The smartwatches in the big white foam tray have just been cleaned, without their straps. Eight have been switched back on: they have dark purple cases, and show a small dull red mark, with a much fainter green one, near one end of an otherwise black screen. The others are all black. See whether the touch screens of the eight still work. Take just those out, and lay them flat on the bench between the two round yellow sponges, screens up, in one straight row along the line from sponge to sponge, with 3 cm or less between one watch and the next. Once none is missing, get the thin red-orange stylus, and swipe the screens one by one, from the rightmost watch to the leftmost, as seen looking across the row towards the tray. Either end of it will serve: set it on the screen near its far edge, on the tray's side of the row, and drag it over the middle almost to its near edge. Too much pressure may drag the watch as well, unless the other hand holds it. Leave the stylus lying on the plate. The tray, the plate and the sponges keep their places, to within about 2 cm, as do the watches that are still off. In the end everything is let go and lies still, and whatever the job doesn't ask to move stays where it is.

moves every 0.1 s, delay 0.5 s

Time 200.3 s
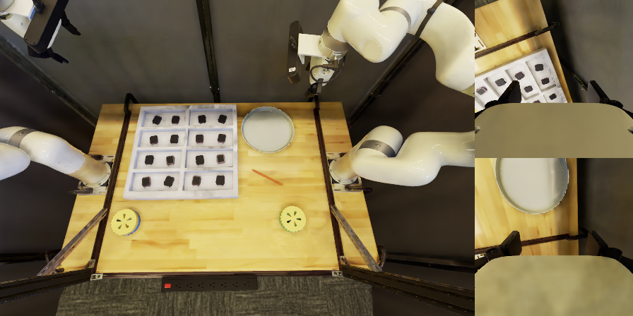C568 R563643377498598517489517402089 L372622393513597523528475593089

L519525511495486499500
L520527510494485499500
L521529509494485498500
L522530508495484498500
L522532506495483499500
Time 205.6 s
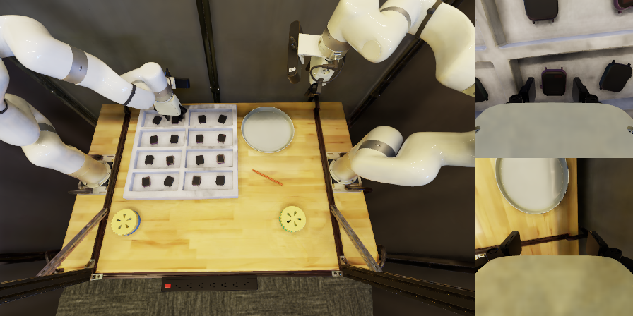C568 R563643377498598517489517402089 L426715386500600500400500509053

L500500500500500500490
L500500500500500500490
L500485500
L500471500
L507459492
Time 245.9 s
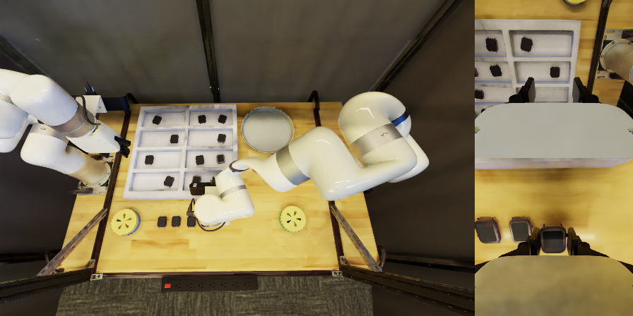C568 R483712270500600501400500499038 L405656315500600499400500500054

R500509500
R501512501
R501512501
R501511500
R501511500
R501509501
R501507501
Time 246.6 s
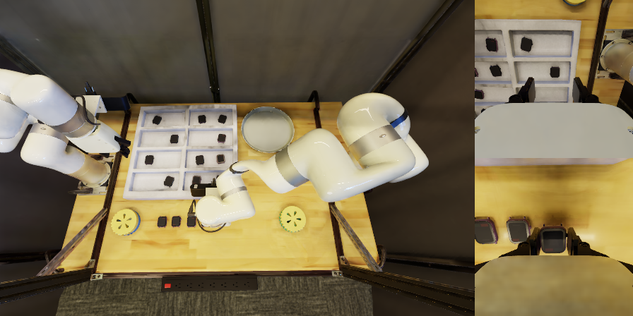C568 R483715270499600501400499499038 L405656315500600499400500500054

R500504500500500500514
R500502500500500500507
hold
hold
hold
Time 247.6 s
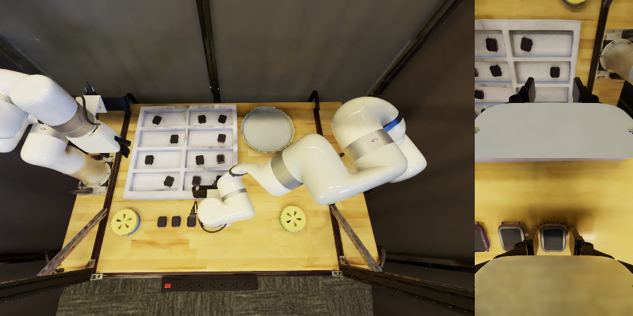C568 R483720270499600501400499499045 L405656315500600499400500500054

R488471513499501501506
R495490502
hold
hold
hold
R492500509
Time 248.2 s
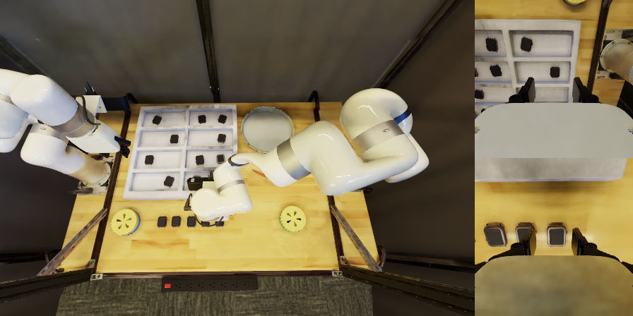C568 R480706275499600500400499499053 L405656315500600499400500500054

R472500533500503500500
R452501562500507500500
R445503580500509501500
R453504578500508501500
R472503554500505500500
R488501521
R496500503
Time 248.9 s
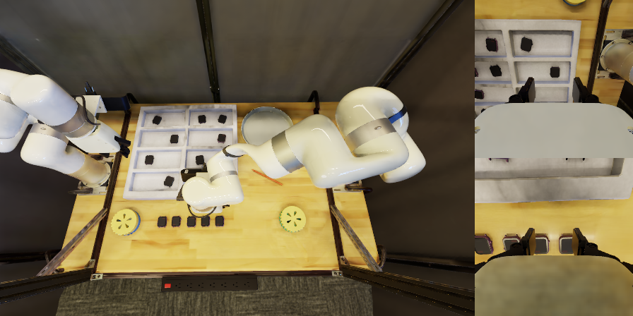C568 R470706289500600501400500503053 L405656315500600499400500500054

hold
hold
hold
hold
R500508500
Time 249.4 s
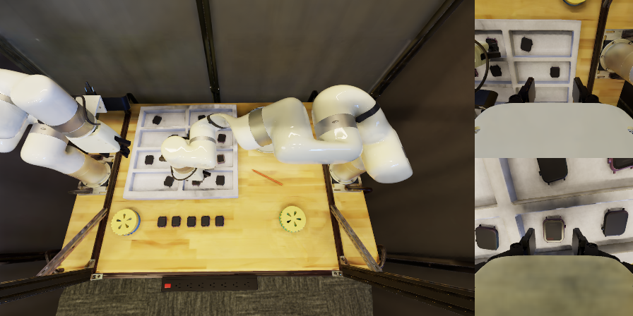C568 R457707311500600501401500511053 L405656315500600499400500500054

R500525500
R502531500
R504519500
R502504500
hold
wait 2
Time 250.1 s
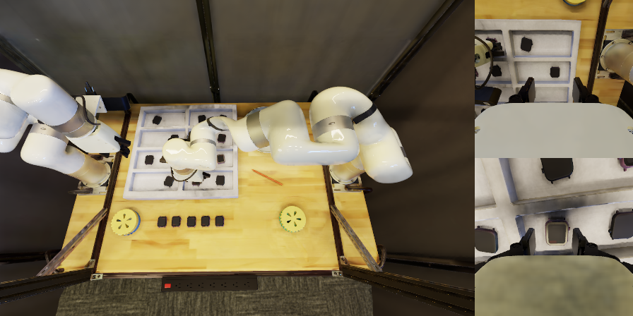C568 R457714311499600501401499511053 L405656315500600499400500500054

R499501500
R500502500
R500503500
R500503500
R500503500
R500503500
R500500500
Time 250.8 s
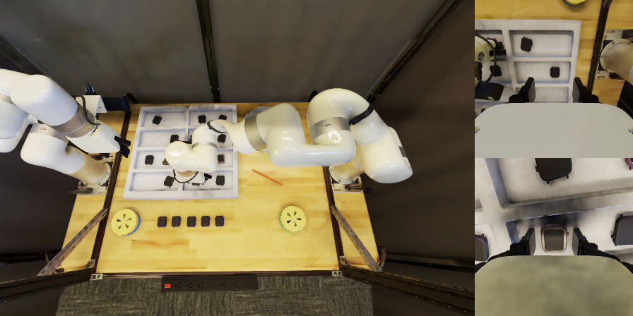C568 R457716311500600501401500511053 L405656315500600499400500500054

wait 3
R500498500
R500495500
R499496500500500500474
R499498500500500501474
R500500500500500500481
R501500500500500500489
R499499500500500500489
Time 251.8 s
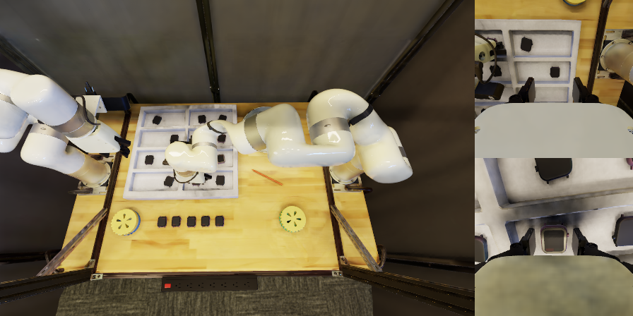C568 R458716311500600501401500511053 L405656315500600499400500500054

R500499500500500500489
R499485500
R500471500
R505458492
R513455484
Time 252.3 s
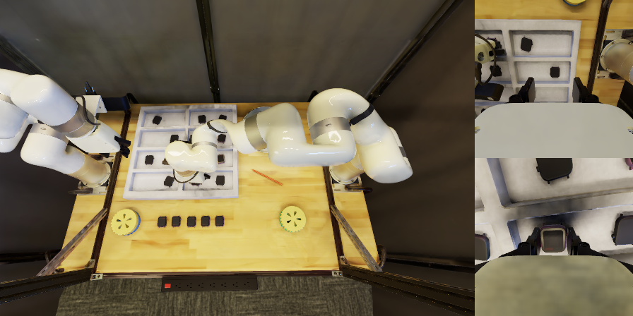C568 R457715311500600501401500511038 L405656315500600499400500500054

R522454476
R527455473
R516473483
R504490496
R501501502
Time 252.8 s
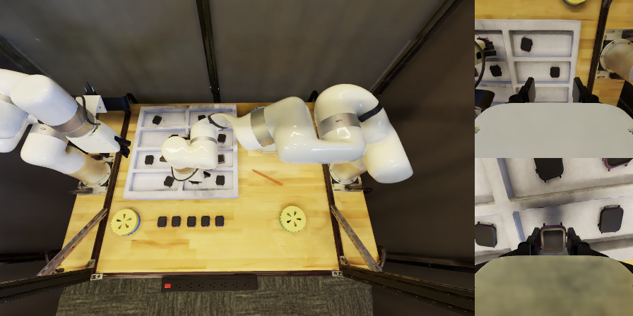C568 R460701308500600501401500511038 L405656315500600499400500500054

hold
hold
hold
R505505492
R519519471500497500490
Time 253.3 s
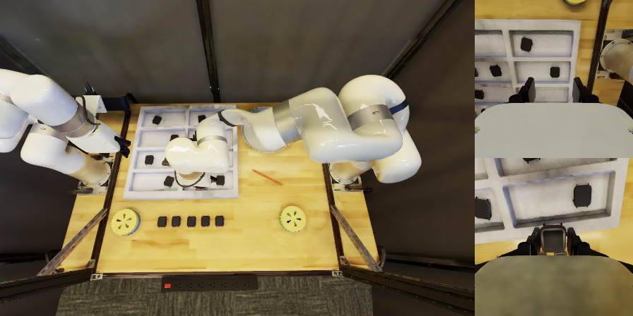C568 R467690301499600501401499511038 L405656315500600499400500500054

R539535448500494499490
R559544439500493499490
R568545444501493499490
R565537458501494498490
R545524476500496498490
R519509492
R504501499
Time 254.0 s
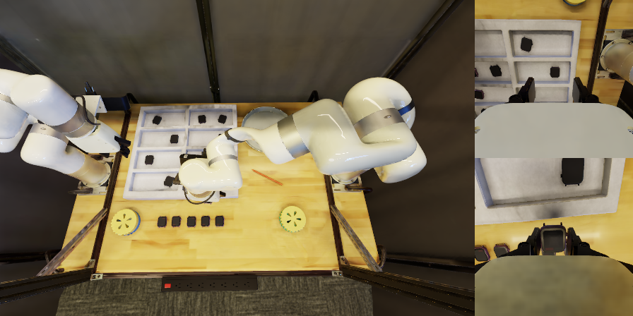C568 R480702282498600500400498505038 L405656315500600499400500500054

hold
hold
hold
R500505500
R500509500
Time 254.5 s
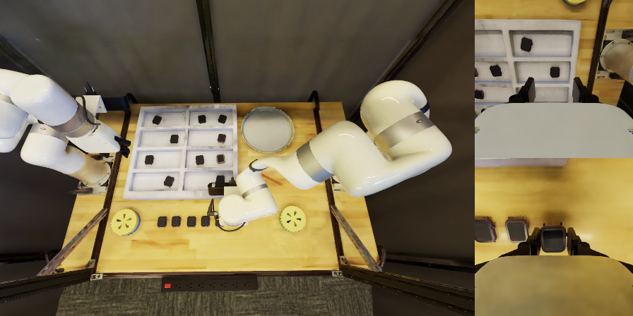C568 R498712271500600500400500499038 L405656315500600499400500500054

R501512501
R501512501
R501512501
R501511500
R501509500
R501507500
R500503500501500500514
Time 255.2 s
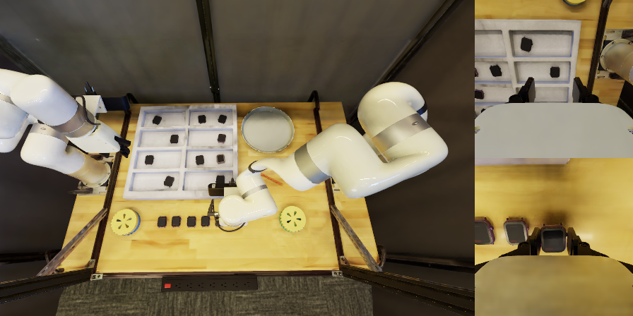C568 R498716270499600500400499499038 L405656315500600499400500500054

R500501500501500500507
hold
hold
hold
hold
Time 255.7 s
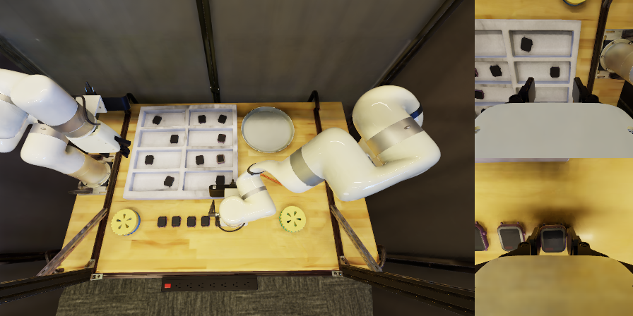C568 R498719271500600501400500499039 L405656315500600499400500500054

R500490500
R500480500
R496466510499500501509
R493458521499500501509
R494472515500501501507
R497490503
